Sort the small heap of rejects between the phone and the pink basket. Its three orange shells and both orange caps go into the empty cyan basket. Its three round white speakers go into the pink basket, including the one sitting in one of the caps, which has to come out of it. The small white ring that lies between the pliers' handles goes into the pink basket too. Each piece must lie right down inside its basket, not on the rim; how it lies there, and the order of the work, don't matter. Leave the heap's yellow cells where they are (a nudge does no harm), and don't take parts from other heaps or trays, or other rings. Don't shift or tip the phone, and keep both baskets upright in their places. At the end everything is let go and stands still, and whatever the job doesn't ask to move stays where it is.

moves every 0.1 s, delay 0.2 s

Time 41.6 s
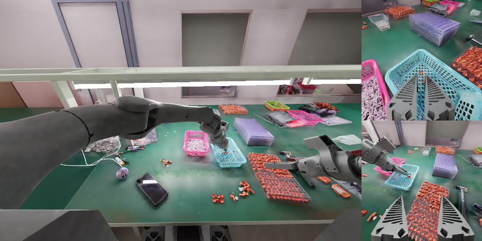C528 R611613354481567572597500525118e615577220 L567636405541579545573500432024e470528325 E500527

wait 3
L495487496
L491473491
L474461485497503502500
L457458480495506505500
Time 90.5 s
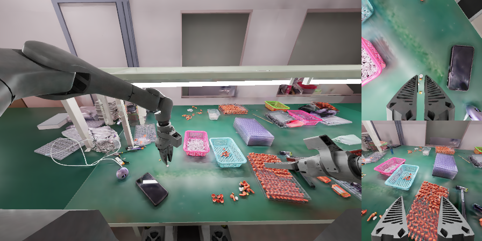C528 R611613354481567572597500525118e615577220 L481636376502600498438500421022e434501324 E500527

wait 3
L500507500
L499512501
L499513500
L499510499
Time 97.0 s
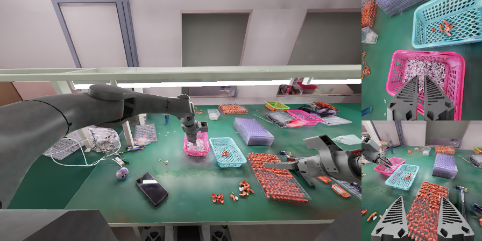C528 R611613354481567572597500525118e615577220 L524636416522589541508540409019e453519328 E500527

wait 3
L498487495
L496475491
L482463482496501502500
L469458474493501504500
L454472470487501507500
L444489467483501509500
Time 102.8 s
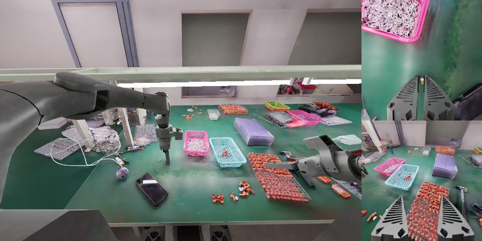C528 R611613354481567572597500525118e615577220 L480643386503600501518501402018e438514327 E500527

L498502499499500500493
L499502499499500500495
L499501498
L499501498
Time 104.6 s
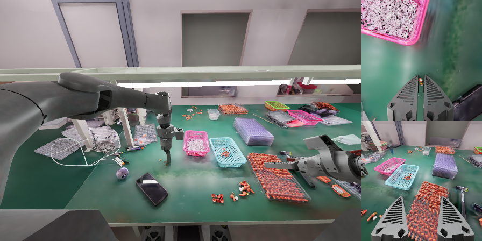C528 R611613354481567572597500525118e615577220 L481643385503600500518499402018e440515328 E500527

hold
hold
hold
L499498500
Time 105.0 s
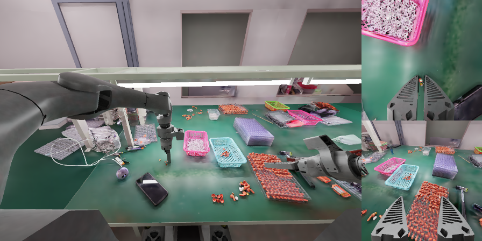C528 R611613354481567572597500525118e615577220 L481643385503600500517500401019e440514327 E500527

L498497500
L497497501
L495498502
L495499502
L496500502
L498500502
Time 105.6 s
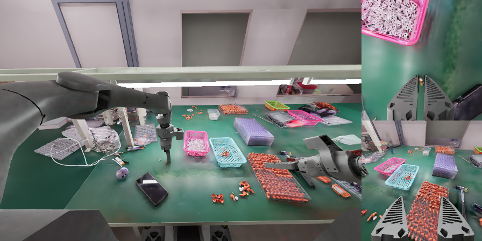C528 R611613354481567572597500525118e615577220 L481643385503600500518500402019e439514327 E500527

L498500502
L498499501
L498499501
L498500501
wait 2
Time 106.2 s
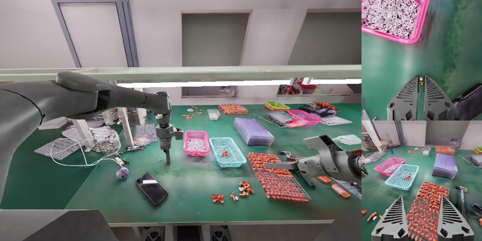C528 R611613354481567572597500525118e615577220 L480643386503600500518500402019e439514327 E500527

hold
hold
L500501501
hold
L500502500
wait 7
L500501501
hold
hold
hold
hold
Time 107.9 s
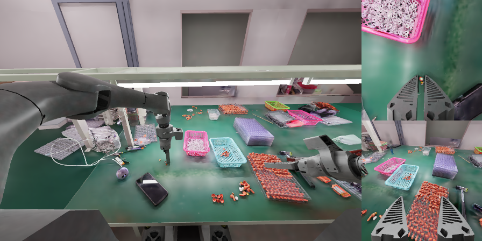C528 R611613354481567572597500525118e615577220 L480643386503600500518500402019e439514327 E500527

L500502500500500500495
L500502500500500500495
L500502500500500500492
L500502499500500500493
L500502498500500500495
L500502497
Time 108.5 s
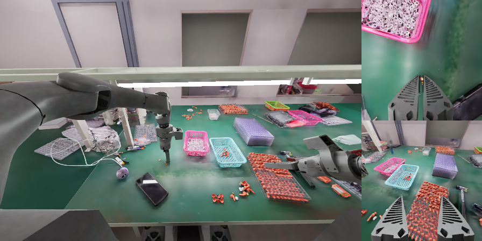C528 R611613354481567572597500525118e615577220 L480644387503600501518501402008e439515327 E500527

L501502497
L501502497
L500501497
L500501497
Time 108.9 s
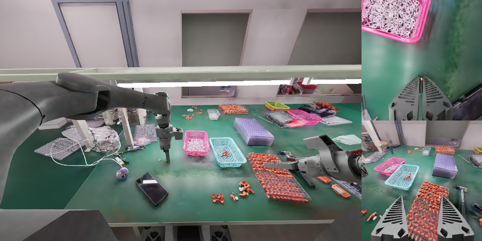C528 R611613354481567572597500525118e615577220 L480644387503600501518501402007e439513327 E500527

L501502497
L501502497
L502487498
L504473499
L521458511504495496500
L537452522508491491500
L547460529512488489500
L551472532514486488500
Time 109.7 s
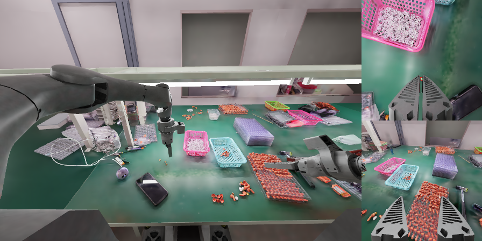C528 R611613354481567572597500525118e615577220 L488630391509599507523505403007e438511327 E500527

L552489528514485489500
L550501525513485489500
L545526521510488492500
L540545521507490494500
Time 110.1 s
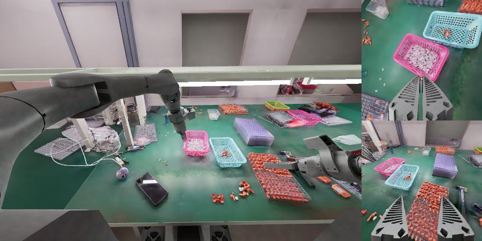C528 R611613354481567572597500525118e615577220 L510618408522592534545521413007e438517327 E500527

L530547514502495496500e530525503
L518541510e528510501
L508518507500500499514
L505502503501500499514
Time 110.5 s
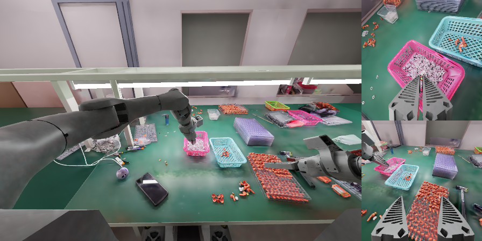C528 R611613354481567572597500525118e615577220 L520636414523589540553523419007e444530328 E500527

L502499500500500500510
L502499500
L502498500
hold
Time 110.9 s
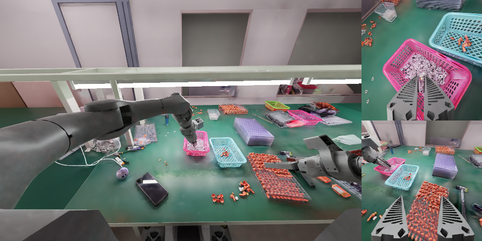C528 R611613354481567572597500525118e615577220 L522637415523588541553524419019e447530328 E500527

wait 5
L496488495
L494475491
L477463487500497500500
L461458483499495500500
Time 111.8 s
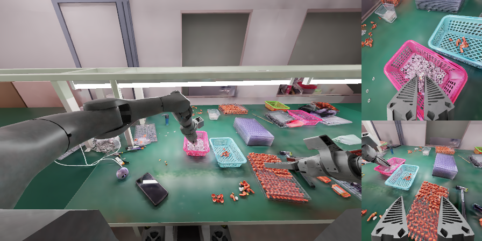C528 R611613354481567572597500525118e615577220 L521632413524588541553523419019e443528328 E500527

L440476485497491500500e449490490
L430494487495489500500e450494486
L423500494496487500500
L425502492496487499500
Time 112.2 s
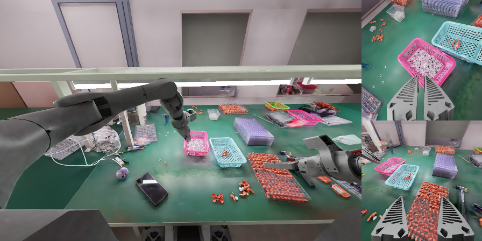C528 R611613354481567572597500525118e615577220 L502621407521590539562519424019e426526324 E500527

L425507489495487499500
L425506489495487498500e458491475
L426505489496487498500e461486473
L427499495497486497500
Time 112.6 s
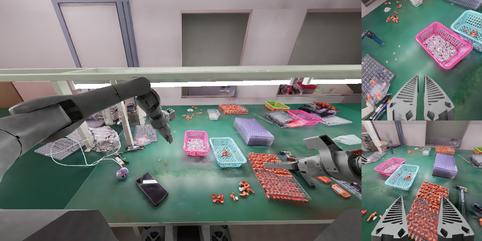C528 R611613354481567572597500525118e615577220 L470623401516592535576512436019e408525315 E500527

L428499494497487497500
L429502491497487497500
L427502492497487497500
L428504491497487497500e479488473
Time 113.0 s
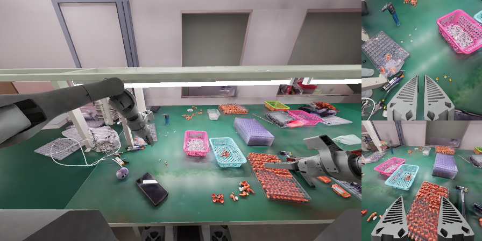C528 R611613354481567572597500525118e615577220 L446623399514593534585506448019e397521306 E500527

L431515492498488497500e483492477
L435519497500491498500
L452525497500495499500
L469528496
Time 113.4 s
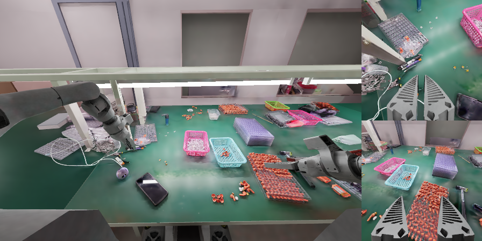C528 R611613354481567572597500525118e615577220 L419628395512594532592501461020e390520297 E500527

L486518498
L495507499
hold
hold
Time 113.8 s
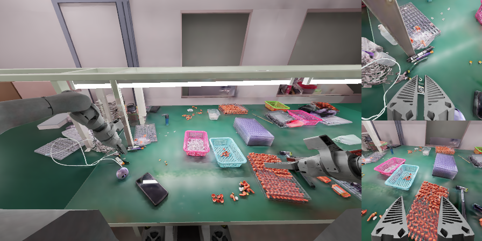C528 R611613354481567572597500525118e615577220 L412635394512594532593501463020e388521295 E500527

L499507501500503500500
L499511502500505500500
L500510502500504500500
L500508502
L500508500500502500500
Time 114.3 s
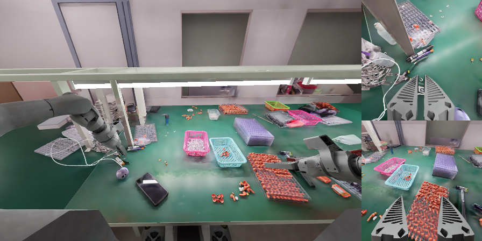C528 R611613354481567572597500525118e615577220 L411638394514594531591501459020e389522296 E500527

L499509499
L500506500
L500505500
L500505500
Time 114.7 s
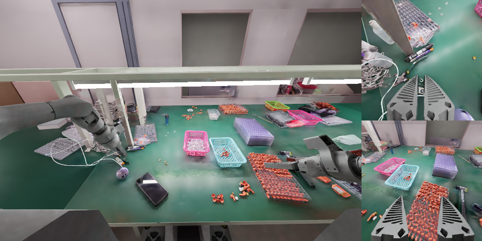C528 R611613354481567572597500525118e615577220 L411640394514594531590500457020e389523296 E500527

L499505500
L499505500
L500504500
L500502500
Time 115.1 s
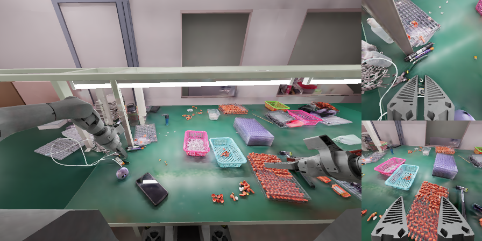C528 R611613354481567572597500525118e615577220 L411641394514594531590500457020e389523296 E500527

hold
hold
L499502501
L499503501
L499503500
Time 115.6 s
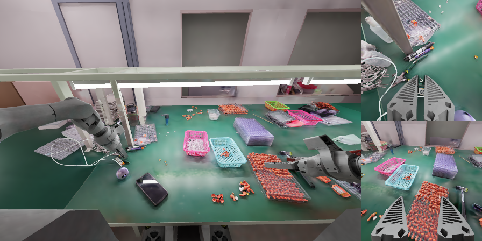C528 R611613354481567572597500525118e615577220 L411642394514594531590500457020e389523296 E500527

L499502500
hold
hold
hold
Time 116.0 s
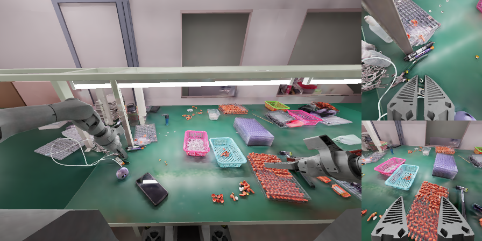C528 R611613354481567572597500525118e615577220 L411642394514594531590500457020e389524296 E500527

hold
L499502500501500500495
L499502500501500500495
L500502500500500500492
L501501499499500500494
L500500500
hold
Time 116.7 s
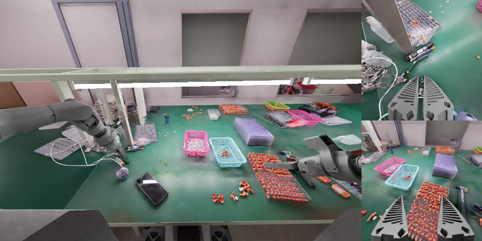C528 R611613354481567572597500525118e615577220 L411643394514594532590501457009e389524296 E500527

L500500499500500500505
L500500499500500500505
hold
hold
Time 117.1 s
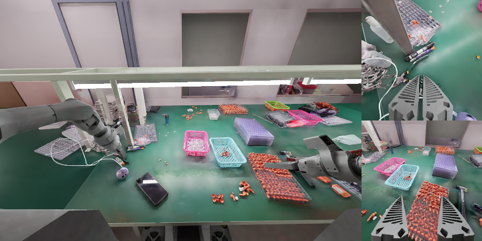C528 R611613354481567572597500525118e615577220 L410643395514594531590501457011e389524296 E500527

hold
L501498498500500500510
L501495496500501500510
L500496497500500500506
L500497500
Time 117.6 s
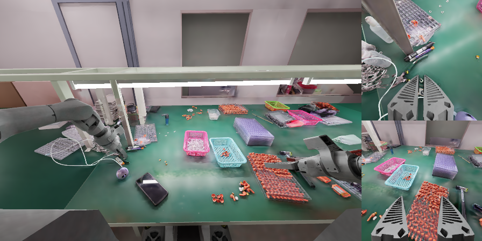C528 R611613354481567572597500525118e615577220 L411642394514594531590501456019e389524296 E500527

hold
hold
hold
hold
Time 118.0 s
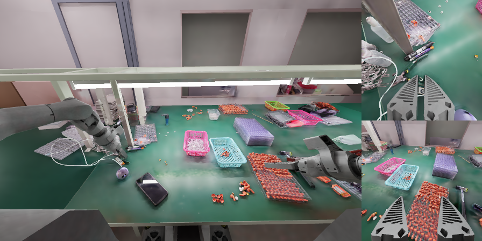C528 R611613354481567572597500525118e615577220 L411642394514594531590501457019e389523296 E500527

hold
hold
L500500501
L500501501
L500502502
L500503502500499500500
L500502502
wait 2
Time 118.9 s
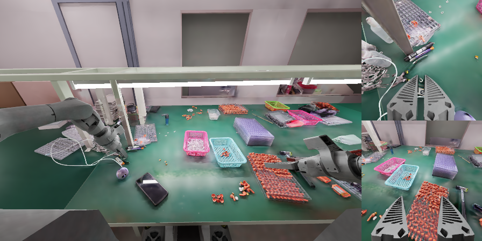C528 R611613354481567572597500525118e615577220 L411642394514594531590501457019e389523296 E500527

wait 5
L500501500
L499502500
hold
L499502500
hold
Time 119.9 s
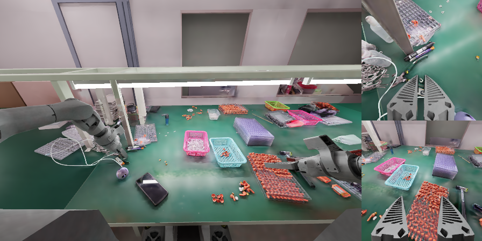C528 R611613354481567572597500525118e615577220 L411642394514594531591501458019e389524296 E500527

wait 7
L499502500501500500495
L499502500501500500495
L500502499500500500492
L501502499499500500493
L501502499499500500495
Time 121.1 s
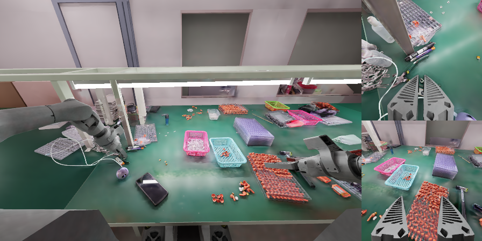C528 R611613354481567572597500525118e615577220 L411643395514594532591501458012e389524296 E500527

L500502498500500500495
L500502497500500500495
L500501498
L500501498
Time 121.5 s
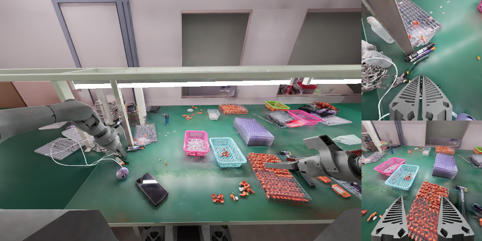C528 R611613354481567572597500525118e615577220 L411643395514593533591501458005e389524296 E500527

L500501498
L500501498499500500506
L500501498
L500501498
L500501498
L500501498
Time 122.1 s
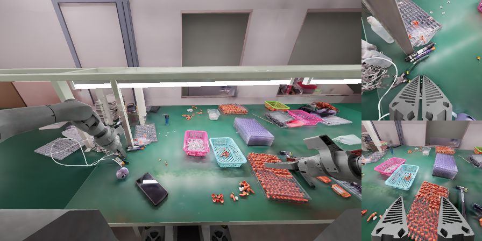C528 R611613354481567572597500525118e615577220 L411643395514594532591501458005e389523296 E500527

L501489498
L502476499
L520461505502502499500
L537453509505504498500
L550460511505505498500
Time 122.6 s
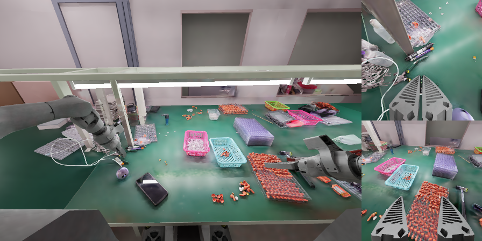C528 R611613354481567572597500525118e615577220 L414636394515594532590500457005e389522296 E500527

L555468511504504499500
L563481512504504499500
L565490513503504499500
L567497512503504499500
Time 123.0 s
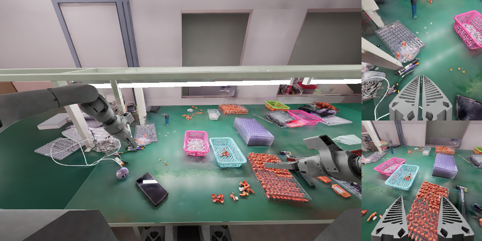C528 R611613354481567572597500525118e615577220 L435623398519591536588501453005e391519299 E500527

L568497513503503499500
L569497513503503498500
L569496515503503498500
L569495515503503498500
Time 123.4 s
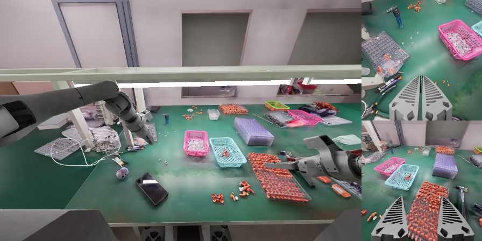C528 R611613354481567572597500525118e615577220 L461623402522590538586501449005e399522308 E500527

L570495514503503498500
L570496514503502498500
L570497513503502498500
L570498513503503498500e546499522
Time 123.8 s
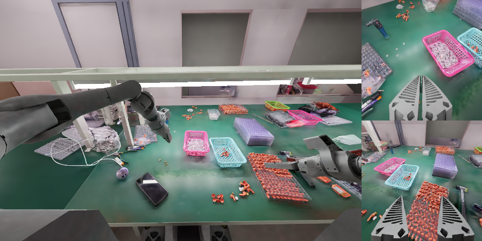C528 R611613354481567572597500525118e615577220 L488622407525588540584501446005e413524318 E500527

L569498513503503498500e549499519
L559512519503502498500
L547531522
L529537516
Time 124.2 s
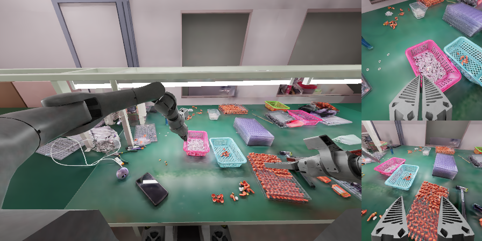C528 R611613354481567572597500525118e615577220 L514626414528587542582501443005e432526326 E500527

L519530512
L508516508
L504504504
L501498503
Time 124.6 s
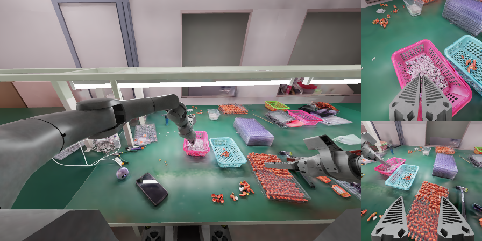C528 R611613354481567572597500525118e615577220 L520636417528587541582501443005e443529328 E500527

L500498503
L500498503
L499499503
hold
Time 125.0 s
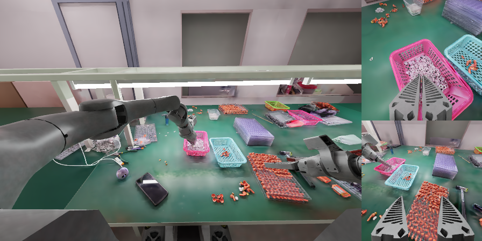C528 R611613354481567572597500525118e615577220 L520636418528586542582501443005e444530328 E500527

hold
hold
hold
L501500500500500500516
L501500500500500500516
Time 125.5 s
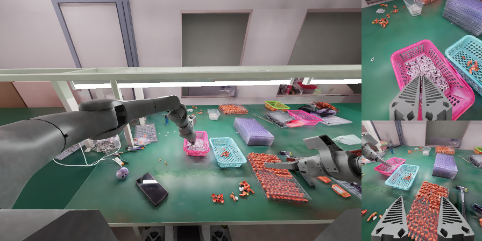C528 R611613354481567572597500525118e615577220 L520636418528586542582501443004e444530328 E500527

L500500500500500500511
hold
hold
hold
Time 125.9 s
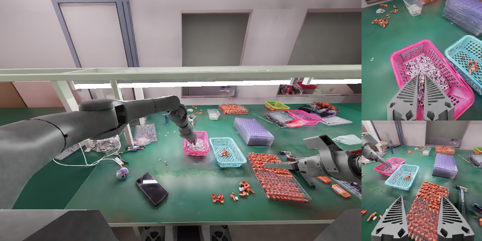C528 R611613354481567572597500525118e615577220 L520636418528586542582501443018e443529328 E500527

hold
L498488496500500500505
L495476493500500500505
L486462483498501501500
L479452476497501502500
L471453470495500504538
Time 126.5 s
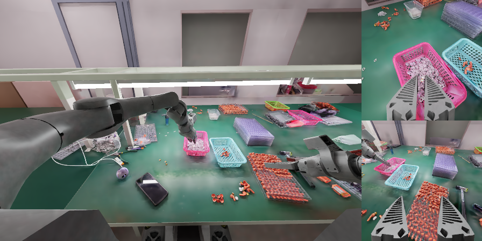C528 R611613354481567572597500525118e615577220 L519628415529587541582500443022e438526327 E500527

L466459466493500506538
L470469471494500506521
L476476479496501505500
L487488489498501503500e496481497
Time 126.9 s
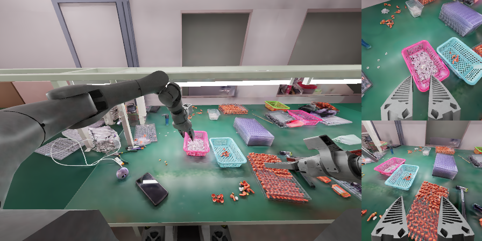C528 R611613354481567572597500525118e615577220 L508611401523592533582500443058e429518325 E500527

L494496497e500487499
L501495501
L501498499
L501499498
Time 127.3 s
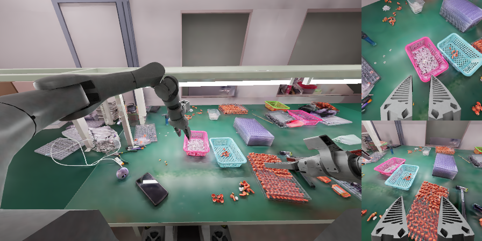C528 R611613354481567572597500525118e615577220 L505609400521592532582501443059e427514325 E500527

L501499498
hold
hold
hold
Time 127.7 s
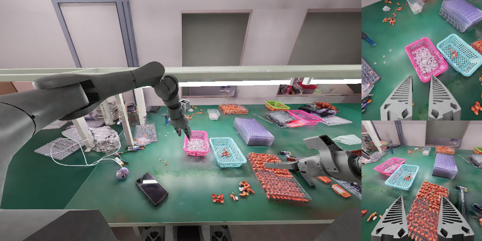C528 R611613354481567572597500525118e615577220 L505609399521592532582501442059e427514325 E500527

hold
hold
hold
hold
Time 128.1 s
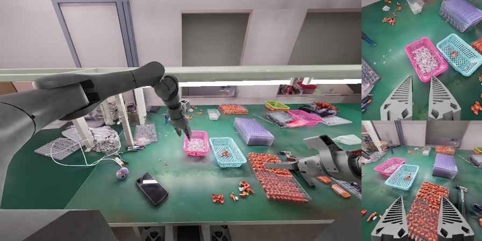C528 R611613354481567572597500525118e615577220 L505609399521592532582501442059e427513325 E500527

hold
hold
hold
hold
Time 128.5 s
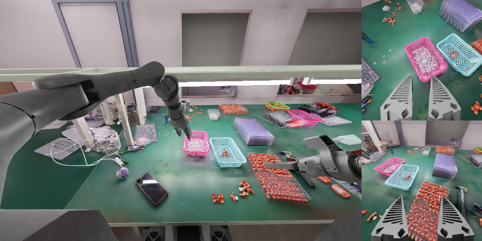C528 R611613354481567572597500525118e615577220 L505609399521592532582501442059e427513325 E500527

hold
hold
hold
hold
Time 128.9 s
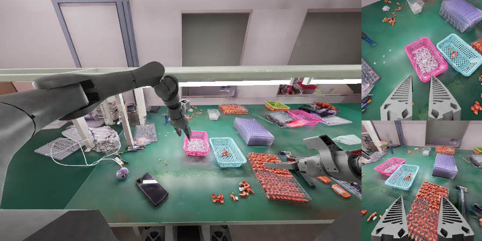C528 R611613354481567572597500525118e615577220 L505609399521592532582501442059e427513325 E500527

done
